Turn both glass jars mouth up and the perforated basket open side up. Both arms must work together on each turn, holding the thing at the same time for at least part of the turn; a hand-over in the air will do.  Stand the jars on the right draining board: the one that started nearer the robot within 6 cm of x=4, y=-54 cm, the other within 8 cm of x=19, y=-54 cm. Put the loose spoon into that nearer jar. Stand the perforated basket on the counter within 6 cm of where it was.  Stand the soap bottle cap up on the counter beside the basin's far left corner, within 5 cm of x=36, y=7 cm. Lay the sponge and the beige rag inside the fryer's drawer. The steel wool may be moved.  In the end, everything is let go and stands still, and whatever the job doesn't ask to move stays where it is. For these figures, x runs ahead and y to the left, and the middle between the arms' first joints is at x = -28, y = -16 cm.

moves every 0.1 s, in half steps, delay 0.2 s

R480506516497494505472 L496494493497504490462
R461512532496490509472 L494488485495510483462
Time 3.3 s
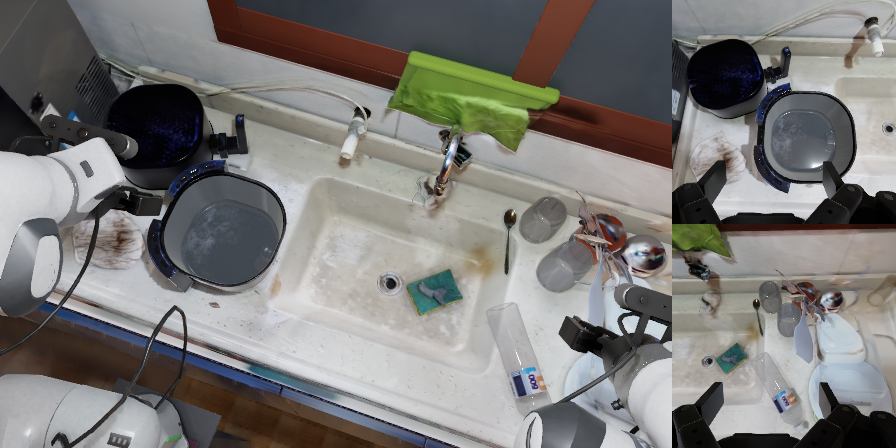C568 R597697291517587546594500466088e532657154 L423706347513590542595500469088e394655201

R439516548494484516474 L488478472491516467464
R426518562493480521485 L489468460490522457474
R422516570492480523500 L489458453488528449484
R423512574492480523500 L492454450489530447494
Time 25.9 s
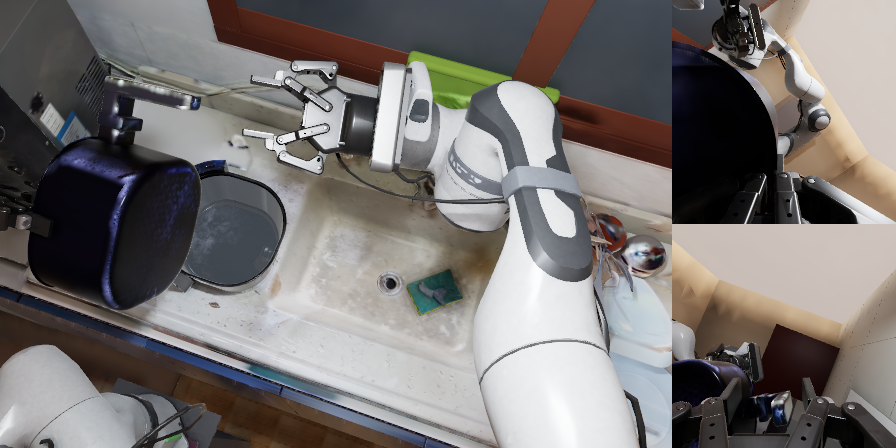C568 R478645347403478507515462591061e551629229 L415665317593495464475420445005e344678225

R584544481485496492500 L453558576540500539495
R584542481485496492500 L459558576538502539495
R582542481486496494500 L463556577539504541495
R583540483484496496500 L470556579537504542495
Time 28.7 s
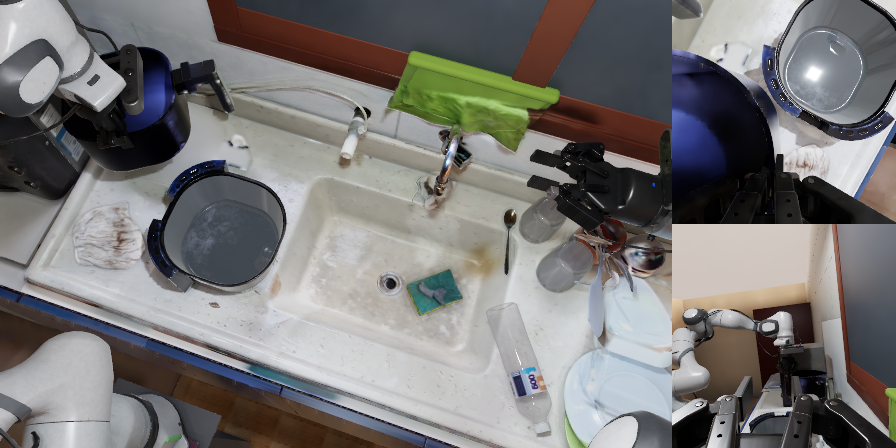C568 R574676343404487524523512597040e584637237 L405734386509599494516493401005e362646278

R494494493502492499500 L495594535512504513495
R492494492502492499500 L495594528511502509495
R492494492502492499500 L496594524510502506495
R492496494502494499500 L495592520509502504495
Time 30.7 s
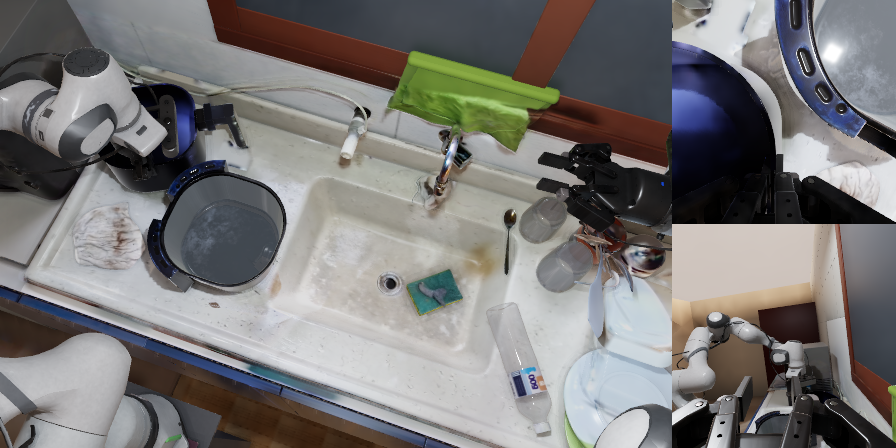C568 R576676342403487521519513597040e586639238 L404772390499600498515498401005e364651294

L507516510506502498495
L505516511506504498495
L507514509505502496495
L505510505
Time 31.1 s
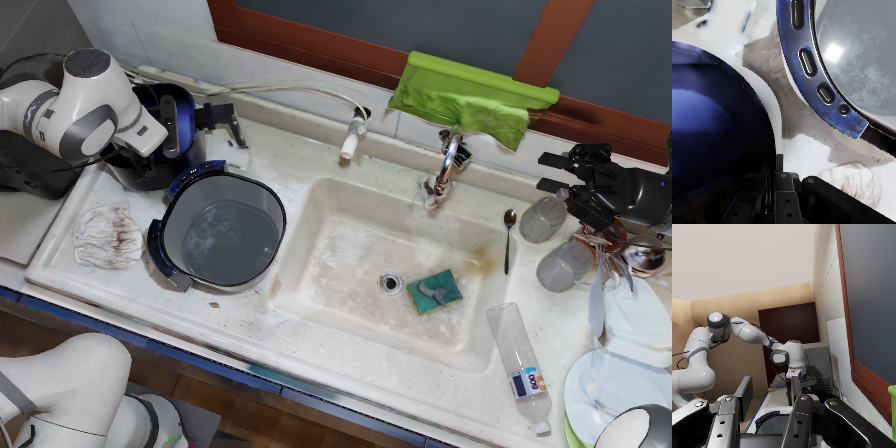C568 R576676342403487521519513597040e586639238 L404772391499600499515499401005e363651294

L504506501
hold
hold
hold
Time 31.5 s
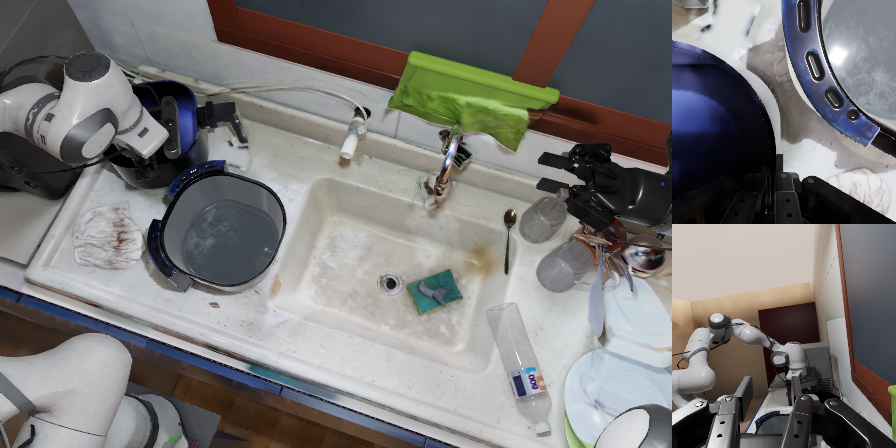C568 R576676342403487521519513597040e586639238 L405774392500600501514501401005e362653295

hold
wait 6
L497498497501500502530
L497498497501500502530
L498496499501500502528
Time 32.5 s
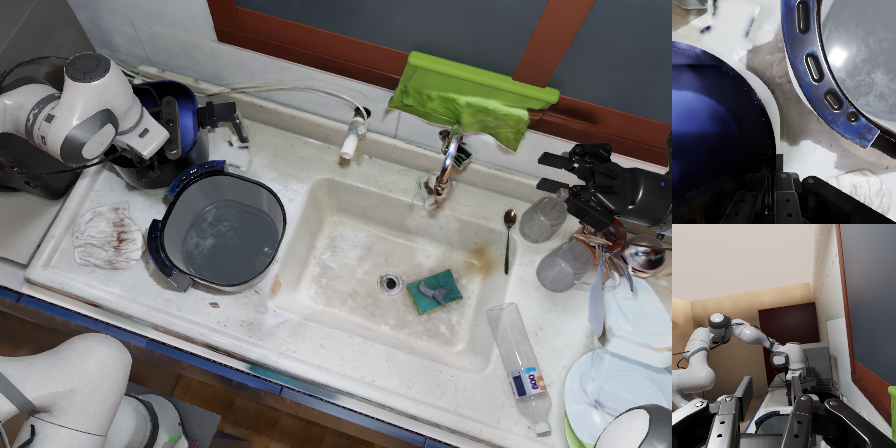C568 R576676342403487521519512597040e586639238 L405774392501600501514501401006e362653295

L496494501501500502519
L495464504501500502510
L497434503
L499392498
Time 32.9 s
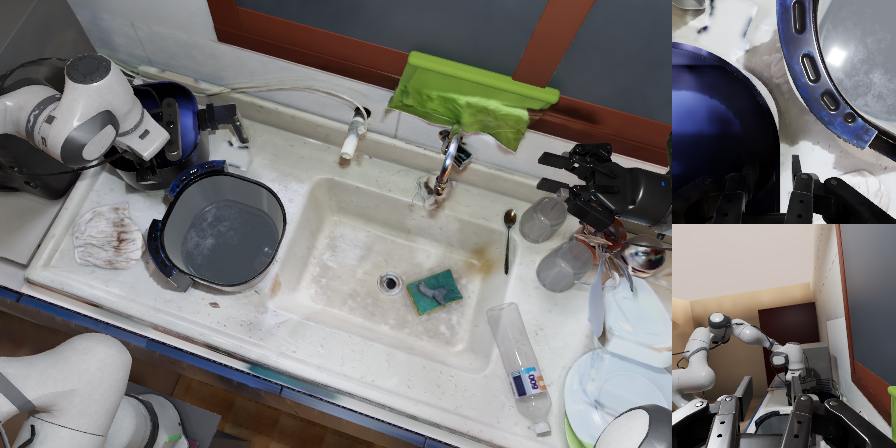C568 R576676342403487521519512597040e586638238 L405774392501600501514501401035e362652294

L504362491498500501500
L526366480503498497540
L544380473509496493540
L564418463511494489540
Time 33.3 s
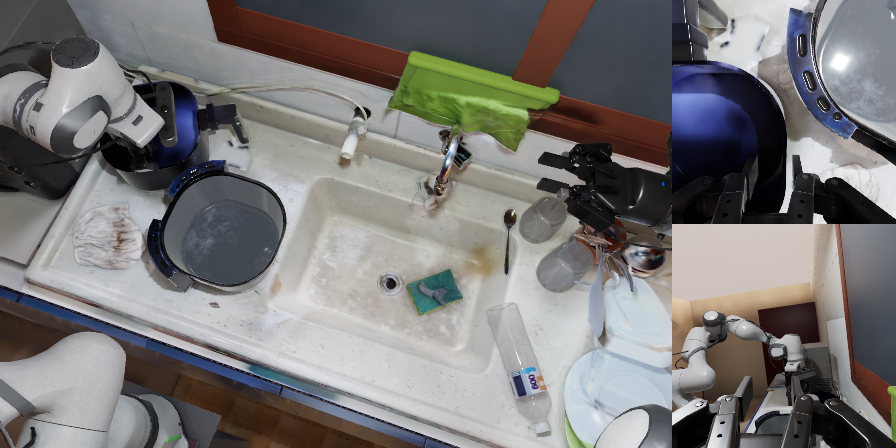C568 R576676342403487521519512597040e586638238 L407760393502600504516504401037e363649288

L575448456513492486539
L586470457515488481530
L593478460517488479521
L596480463519488478512
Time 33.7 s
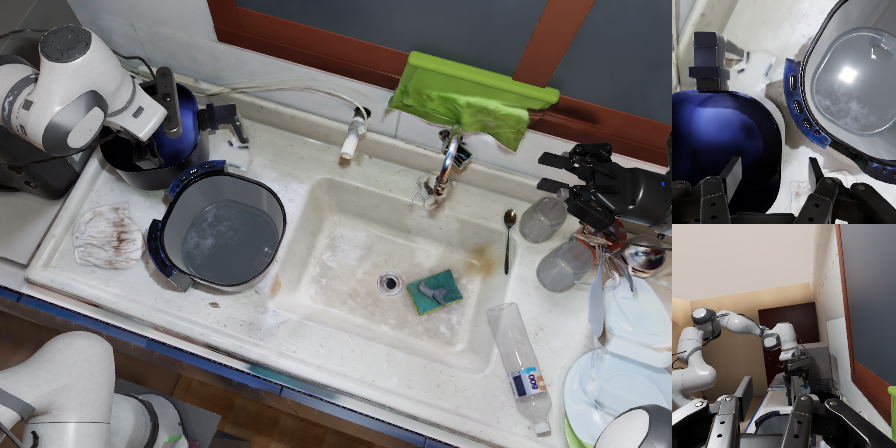C568 R576676342403487521519512597040e586638238 L416746390506599513519511402070e364644278

L594478465521488478500
L593476468521488478500
L591474468523488477500
L591472468523486477500
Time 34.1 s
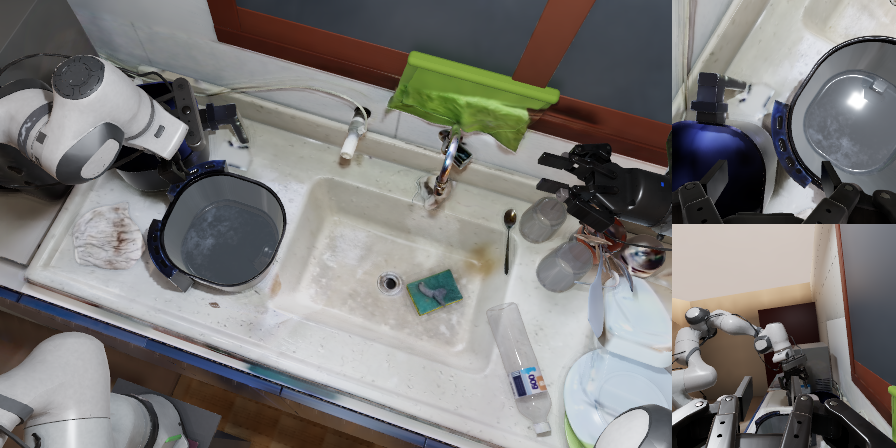C568 R576676342403487521519512597040e586638238 L430744385513596523526519405086e365642272

L591470468523486477500
L591470468523488477500
L588470471521488480500
L586474472522488481500
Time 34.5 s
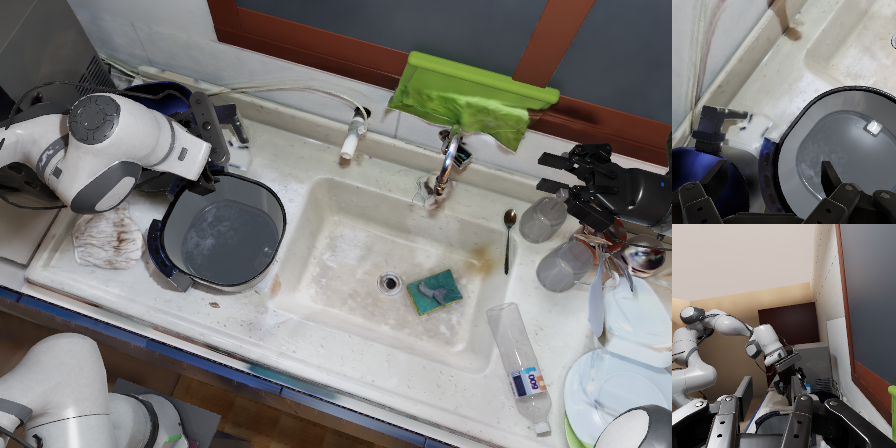C568 R576676342403487521519512597040e586638238 L444741381521591535534527410086e366641268

L584476474521488486500
L584482474520492488500
L584486474518494491500
L584488474518496491500
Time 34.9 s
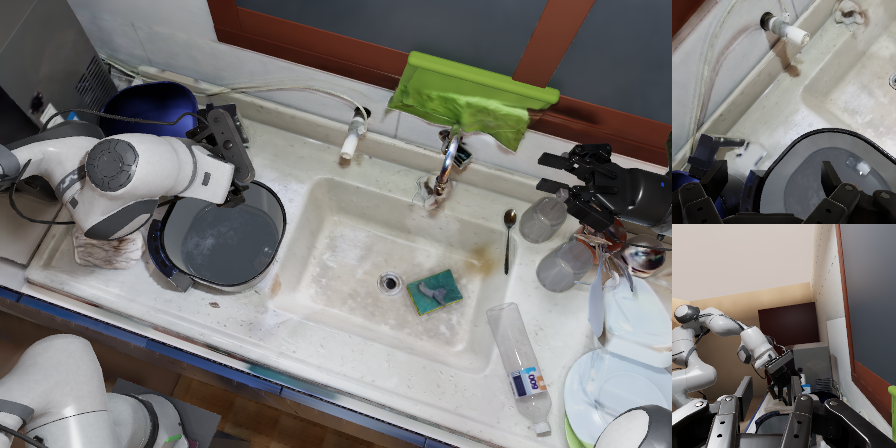C568 R576676342403487521519512597040e586638238 L458737375528584546541533415086e372637265

L584490474517496493500
L584492474515498496500
L584492474515500496500
L587492476514504498500
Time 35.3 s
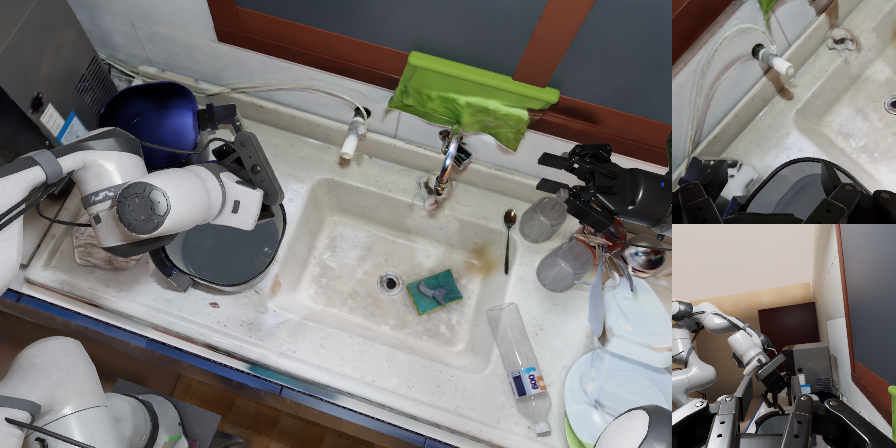C568 R576676342403487521519512597040e586638238 L472736369531579553543538418086e383632263

L586488482514506498500
L589484483515508500500
L591482485515510500500
L593484482515510500500
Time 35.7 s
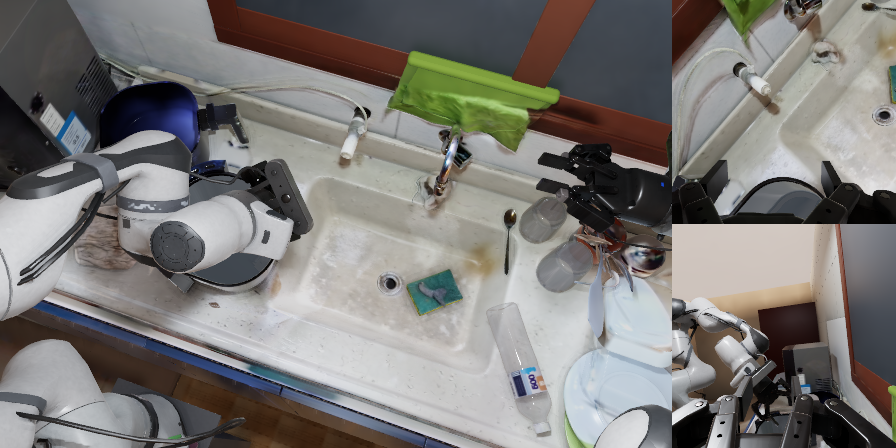C568 R576676342403487521519512597040e586638238 L484738361533576556540543419086e394629262

L593484482513512503500
L595486482514514504500
L597486481515514508500
L596488479515516510500
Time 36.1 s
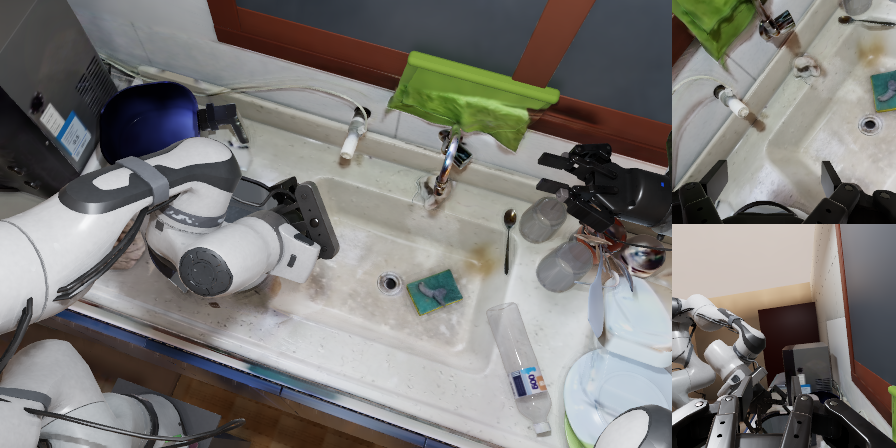C568 R576676342403487521519512597040e586638238 L496740354536574556533546418086e401628264

L597490477513516511500
L597492475511518511500
L597494475512518513500
L596496473513520515500
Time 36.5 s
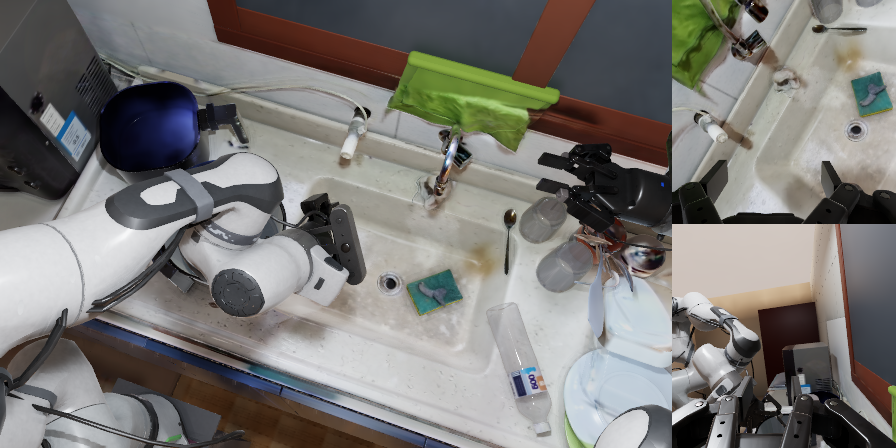C568 R576676342403487521519512597040e586638238 L508742347538574555522551417086e407628266

L596498471511522518500
L595500469510524520500
L595500469510526520500
L593502470510528522500
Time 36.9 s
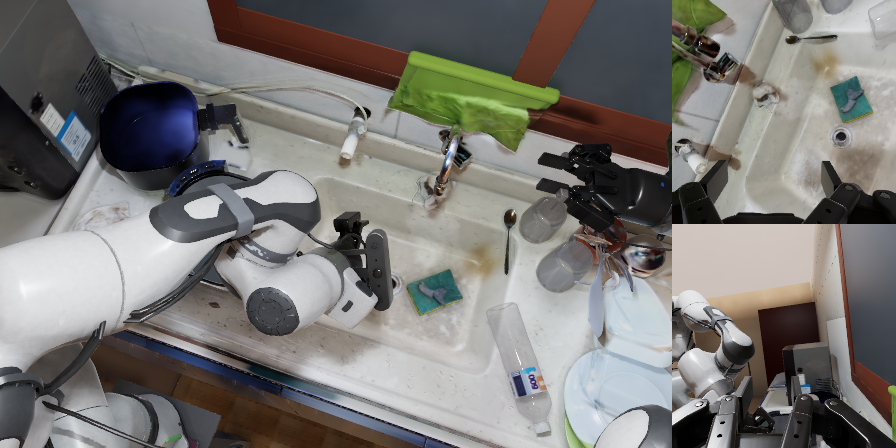C568 R576676342403487521519512597040e586638238 L519745339539576552508554416086e414628268

L593504470510528522500
L595506467509528524500
L594506465509528524500
L596508463507530525500
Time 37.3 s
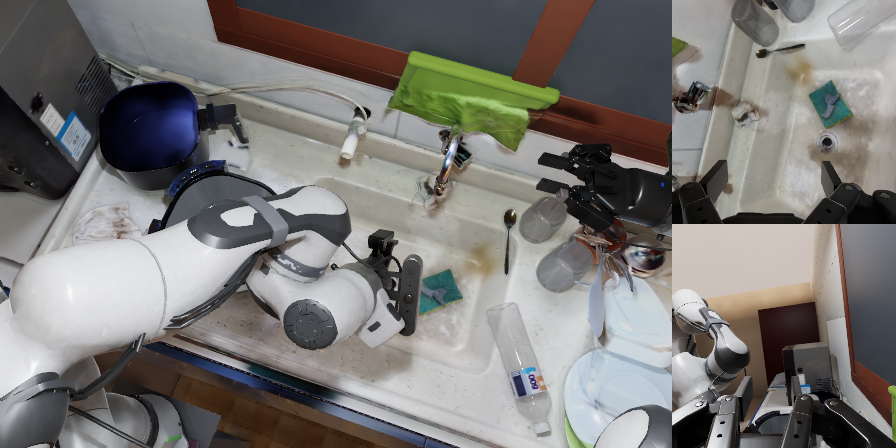C568 R576676342403487521519512597040e586638238 L530749331538579548490555417086e422629270

L593508461507530525500
L593510460508530527500
L593512460508530527500
L592512458506532528500
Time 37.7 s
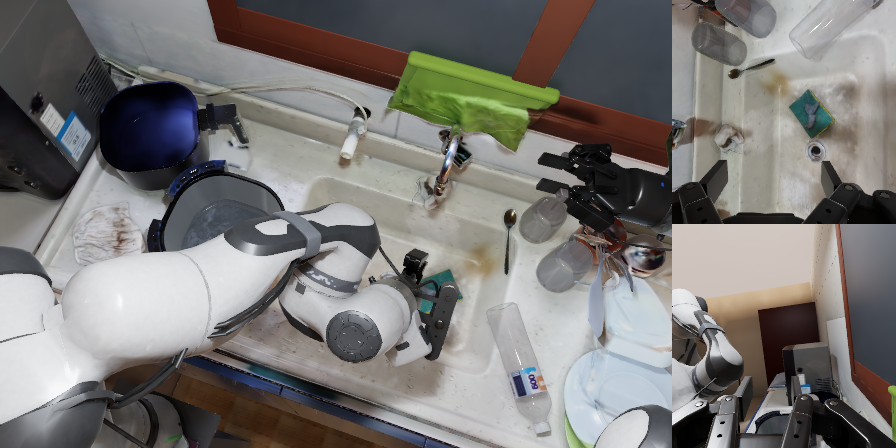C568 R576676342403487521519512597040e586638238 L541753323535583543471553420086e431631270

L594512457506532529500
L592512458504532530500
L593512455504532530500
L595512453504534528500
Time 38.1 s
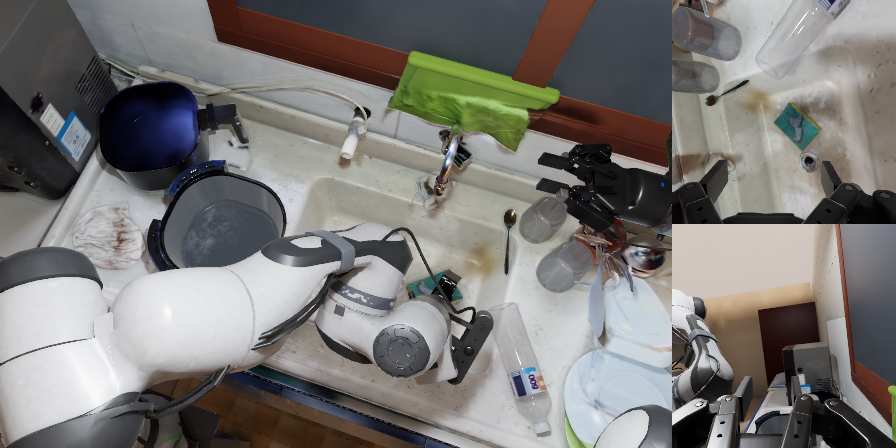C568 R576676342403487521519512597040e586638238 L552758315530587538452548427086e440634271

L595514453504534528500
L594514451504534530500
L594514451502532531500
L596514448502532531500
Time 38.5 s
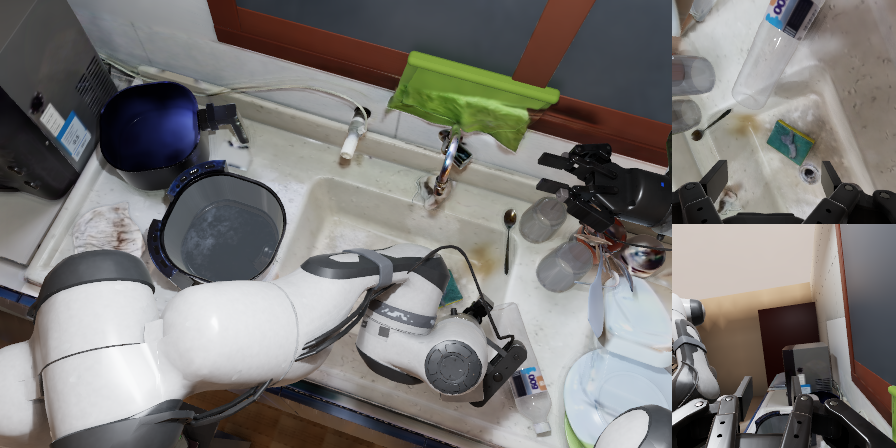C568 R576676342403487521519512597040e586638238 L562762307524591534435541437086e450639272

L597514446500534529500
L597514446500534529500
L595514446500534529500
L595514446500534531500
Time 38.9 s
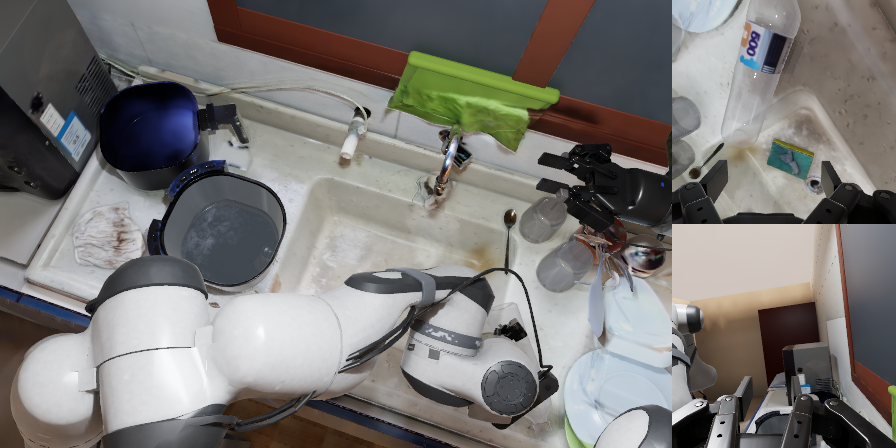C568 R576676342403487521519512597040e586638238 L573767299516593532420531449086e460646272

L593512445500532529500
L575504458500524523500
L568502462499520519500
L562498468499520519500
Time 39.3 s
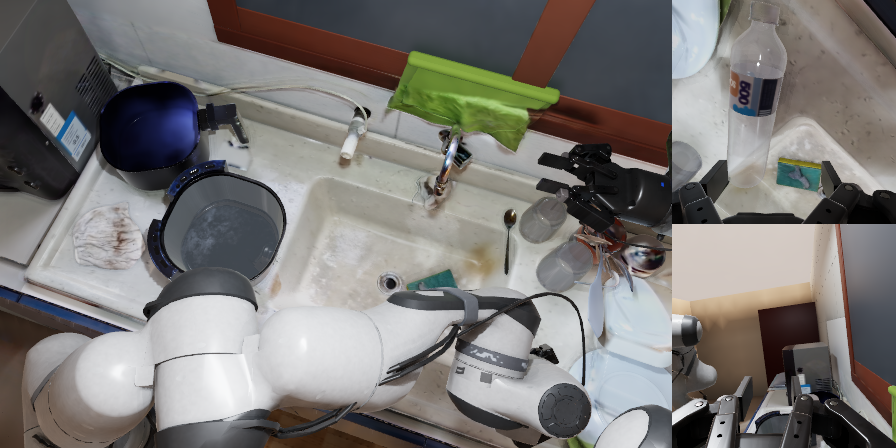C568 R576676342403487521519512597040e586638238 L583772291508595530410520462086e471656272

L556492470499518517500
L552490469498516515500
L541486476497512511500
L535484478497510511500
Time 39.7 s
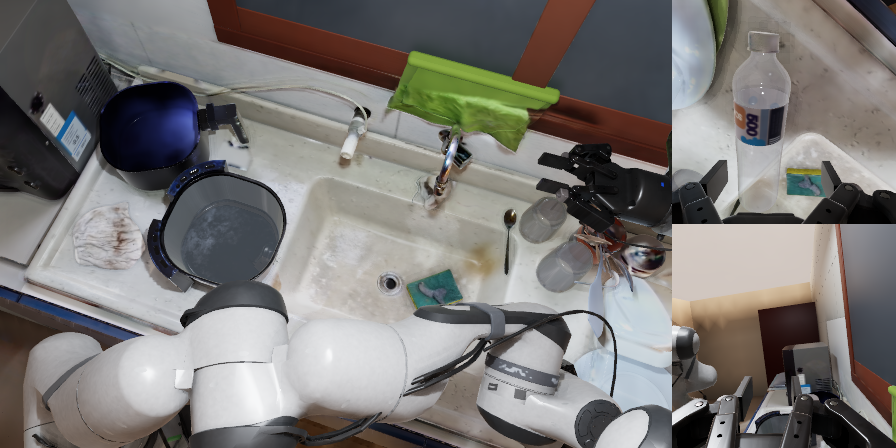C568 R576676342403487521519512597040e586638238 L590775287503595530405513470086e477664271

L529482479497510511500
L528480480499510511500
L527480478498510509500
L526480476498510509500
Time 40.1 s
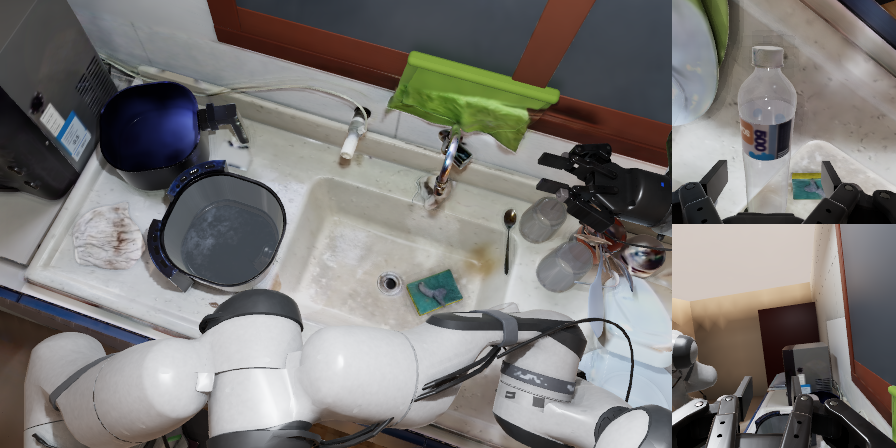C568 R576676342403487521519512597040e586638238 L593777285501595530404509474086e481670270

L526480476498510509500
L523478479498508509500
L518478483498506507500
L515476486497504505500
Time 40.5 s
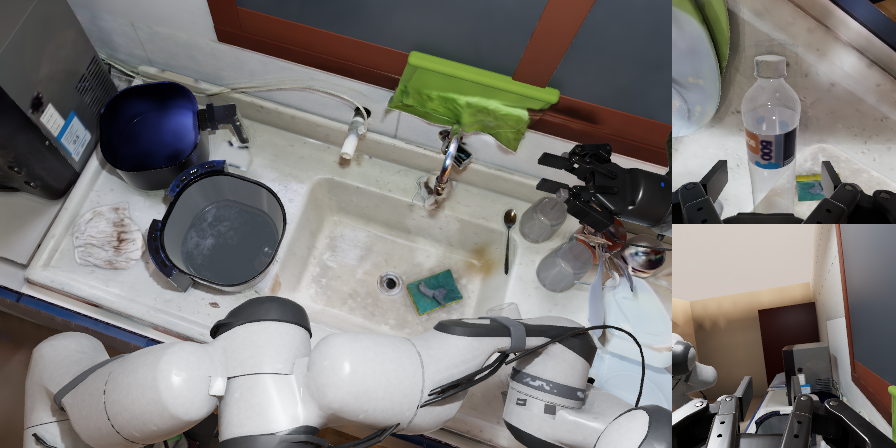C568 R576676342403487521519512597040e586638238 L595778283499595530403506478086e483673269

L511474489497504505500
L507472490497502505500
L507472488497502505500
L507474490
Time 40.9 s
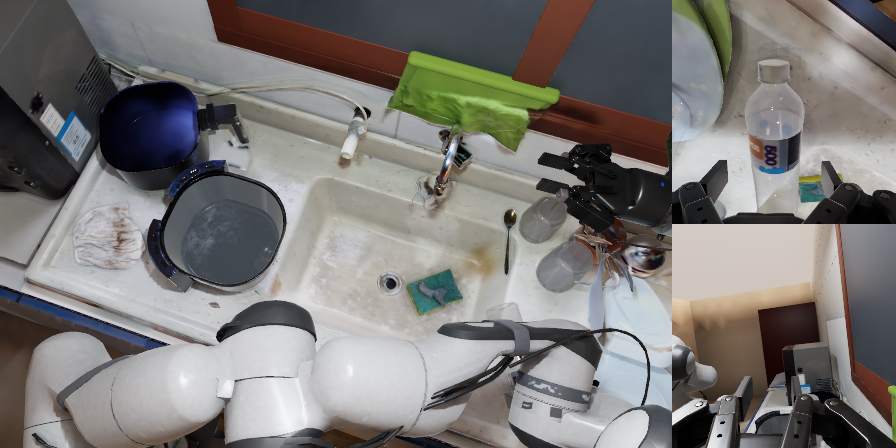C568 R576676342403487521519512597040e586638238 L597778283498595530402505479086e484676269

L506482492
L503494495
L500502500
L499506502
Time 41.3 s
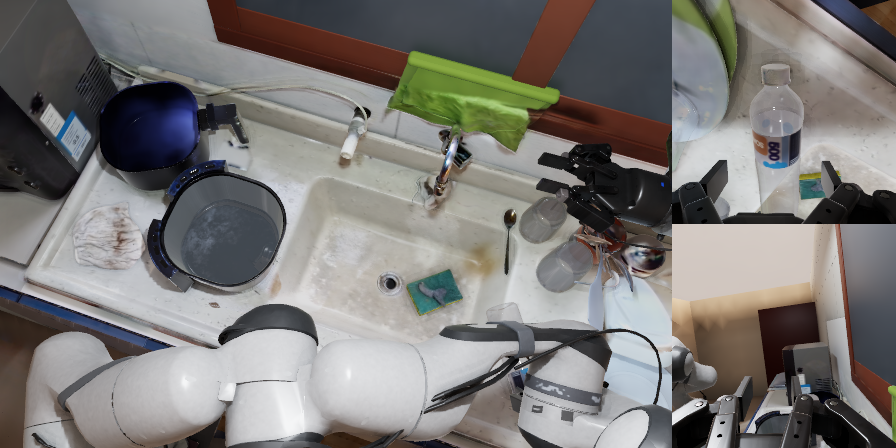C568 R576676342403487521519512597040e586638238 L598774281497596529402503480086e485676268

L497504503
L499500504
L499498504
L499496504
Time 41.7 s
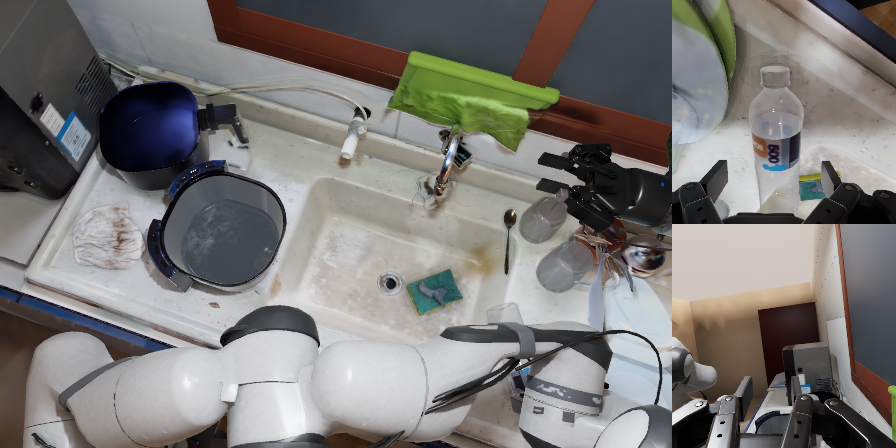C568 R576676342403487521520512597040e586638238 L598775281497596529402503480086e485677268

L499498502
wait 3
L498520509
L500542515
L498566523
L501586527
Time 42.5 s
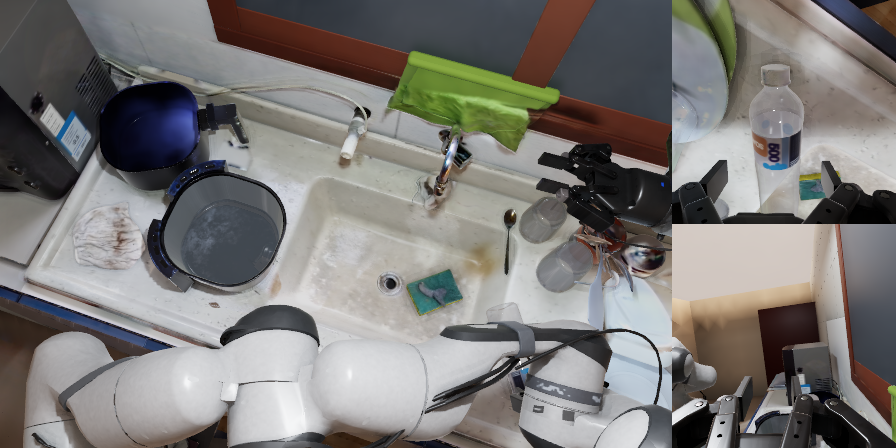C568 R576676342403487521520512597040e586638238 L597775282496596529402503479086e485678268

L503592526
L505588526
L506572521
L507558519
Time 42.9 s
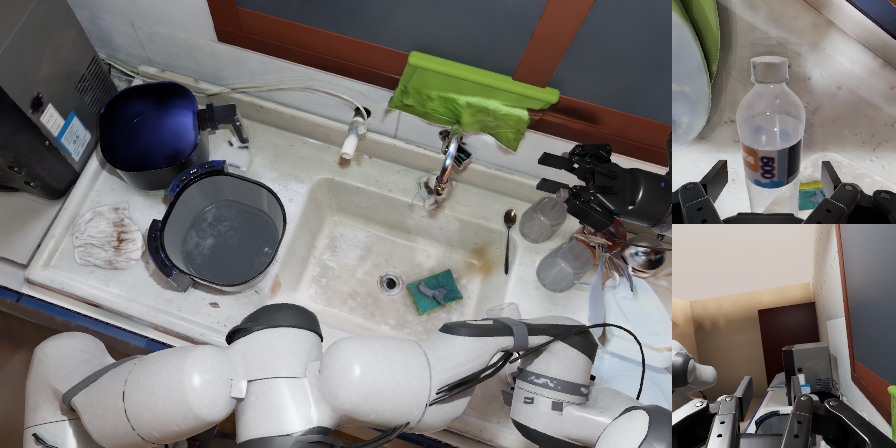C568 R576676342403487521520512597040e586638238 L596786285495596528402501478086e487682269

L510534514503502495500
L513518509503504495500
L514506506505504495500
L514502504505504495500
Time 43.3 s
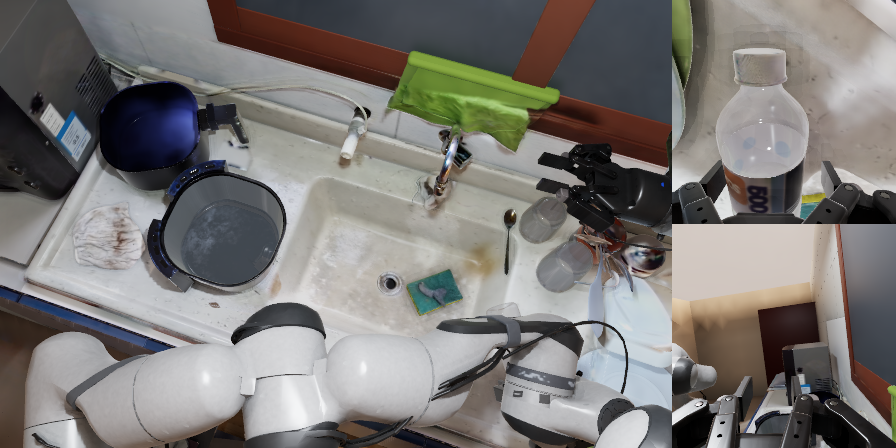C568 R576676342403487521520512597040e586638238 L595794287495596528402501478086e488685271

L512502505505504495500
L512504505503502495500
L507506504503502497460
L503506503501500498460
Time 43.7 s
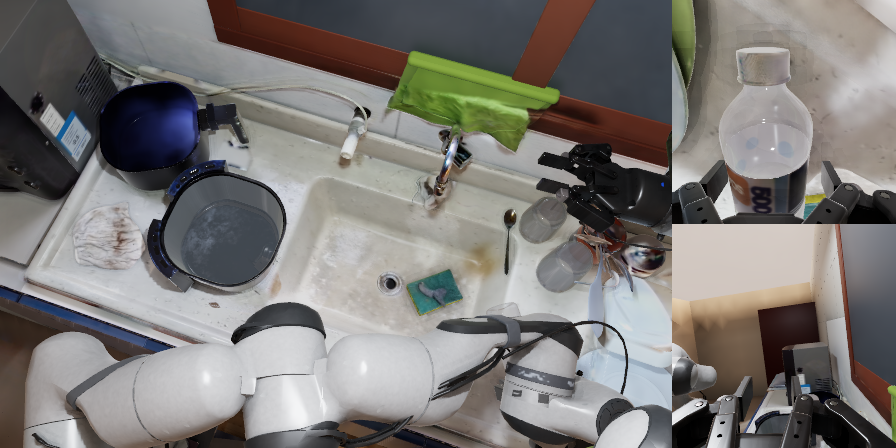C568 R576676342403487521520512597040e586638238 L596794287496596528402502479086e488686271

L502506501502500499460
L500504500502498499460
L500502500500498500460
L498504499500498500460
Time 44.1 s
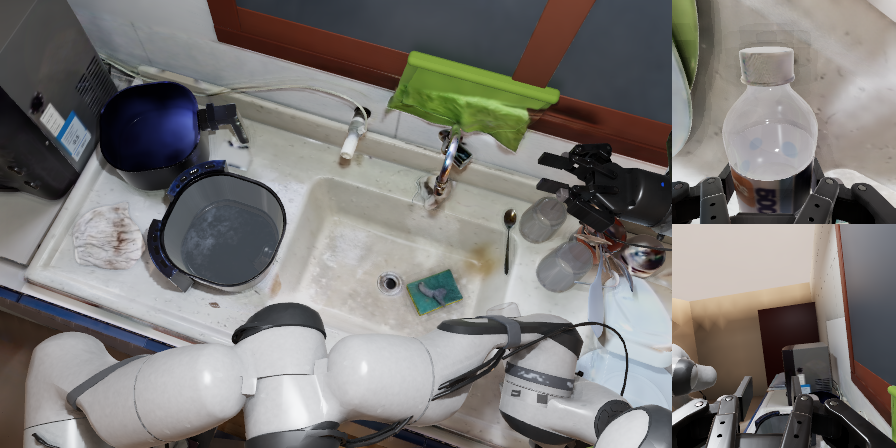C568 R576676342403487521520512597040e586638238 L597795288497596529402503480065e488686271

L482480511500498500460
L465458522500498500460
L444440538498496499490
L427422550495496497490
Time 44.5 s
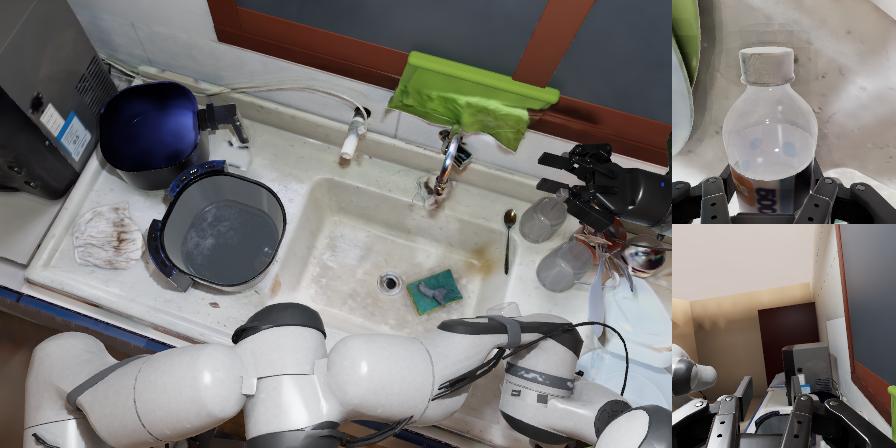C568 R576676342403487521520512597040e586638238 L597795288497596529402503480065e487685271

L412420556492492494490
L401426553487490491490
L393440547482486488490
L387452540478484488490
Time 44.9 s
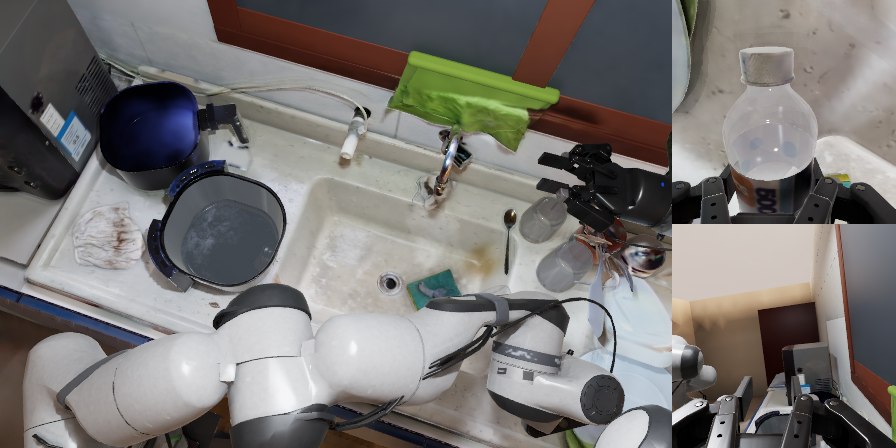C568 R576676342403487521520512597040e586638238 L592788297500596528403506478065e483675275

L386460538478482488490
L387462536477482486490
L391462535477482486490
L393462534477484484490
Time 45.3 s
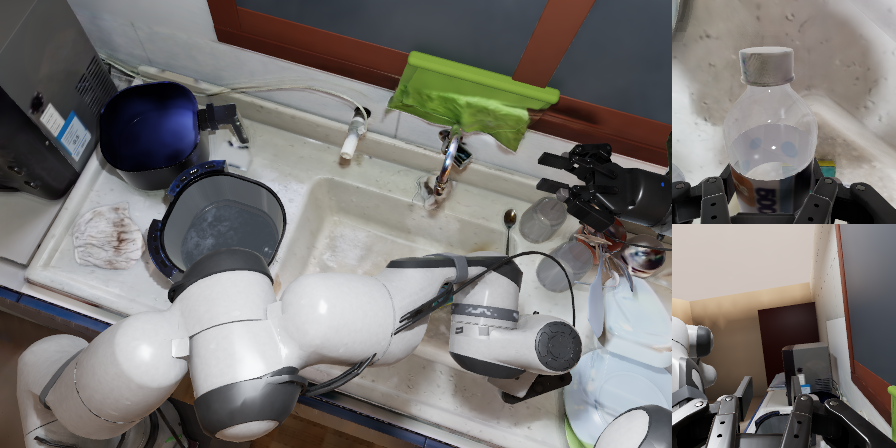C568 R576676342403487521520512597040e586638238 L581783307505598521406511469065e473662282

L396460535477486484490
L398460535477486484490
L400460536479486485490
L403460538479486485490
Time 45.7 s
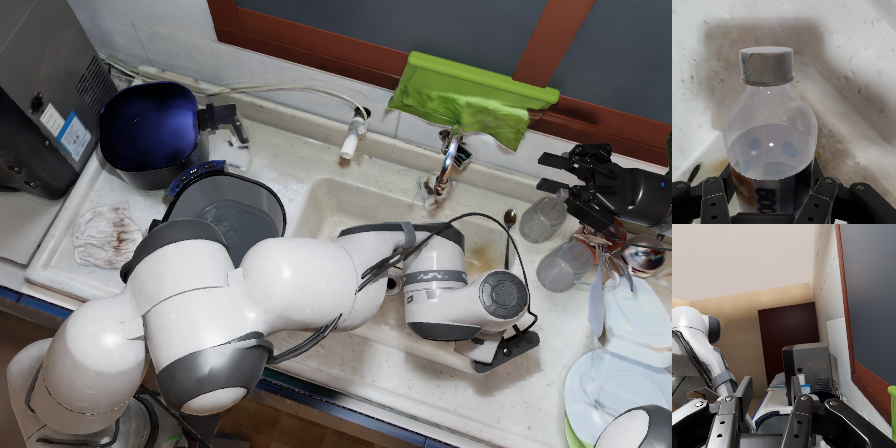C568 R576676342403487521520512597040e586638238 L569781316512599511411515458065e463654288

L404460537481486483490
L407460539481486483490
L407460540483486482490
L407462540483486482490
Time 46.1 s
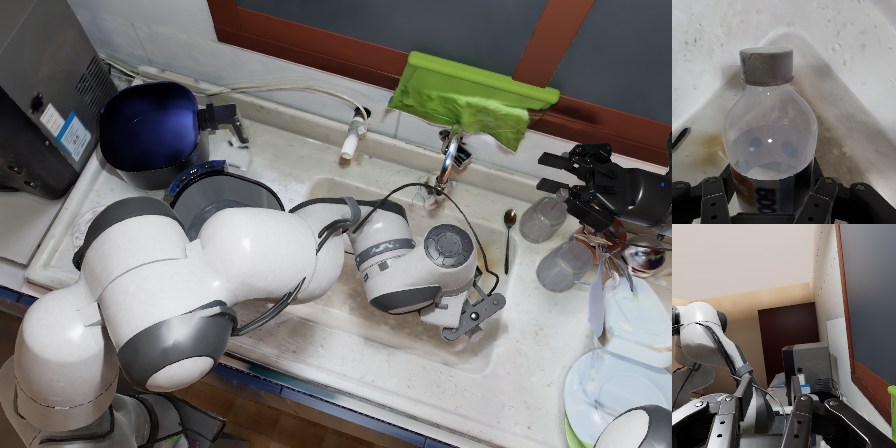C568 R576676342403487521520512597040e586638238 L557778324519598502417518448065e453648293

L412462541483486482490
L412462541483486482490
L415462545484486482490
L417464546484486480490
